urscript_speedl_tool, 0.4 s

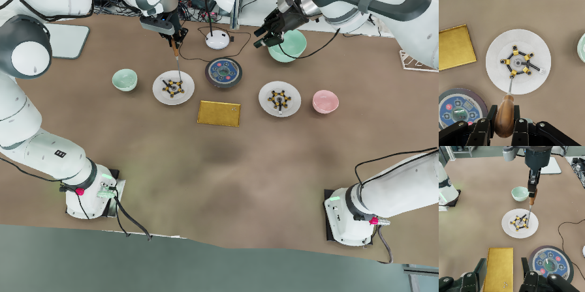R 138 626 672, -71 71 5, 7 0 100, 49. L -175 766 789, 0 100 0, -94 0 34, 24. Camera 1044, 1 92 40, 100 -1 0

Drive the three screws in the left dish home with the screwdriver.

speedl(in_tool([0.000, 0.000, 0.000, 0.00, 0.00, 0.00]), a=5) # right
rq_move(115) # right
speedl(in_tool([0.082, -0.041, -0.049, 0.00, 0.00, 0.00]), a=5) # left
rq_move(255) # left
